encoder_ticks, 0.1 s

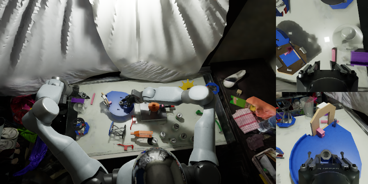R joints -153 -77 81 80 90 -6 -13, 528 144 79, 17 70 -69, 97 -24 0, 30. L joints 129 53 -29 -64 52 -33 -45, 569 391 119, 14 -39 -91, 22 91 -35, 29. Camera 14 46 1230, 46 -3 -89, -8 -100 0
303,1176,2967,2957,3069,1976,1901,30,3512,2650,1722,1314,2641,1672,1537,29

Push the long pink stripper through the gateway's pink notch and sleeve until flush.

378,1257,2970,3095,3107,1928,1982,0,3512,2650,1722,1314,2641,1672,1537,28
